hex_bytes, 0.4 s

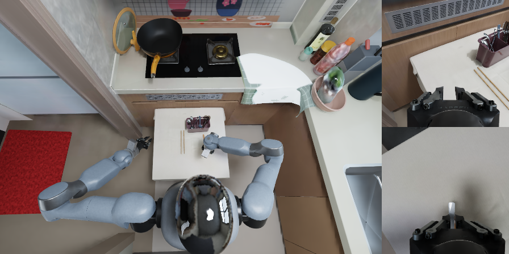R 133 1357 298, 0 100 0, -89 0 46, 10. L -279 1201 366, 33 71 63, 88 0 -47, 23. Camera 1416, 1 94 35, 100 -1 0

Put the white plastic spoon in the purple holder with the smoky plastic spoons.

80080378B7F986B8BAFFF800800800800800800C57
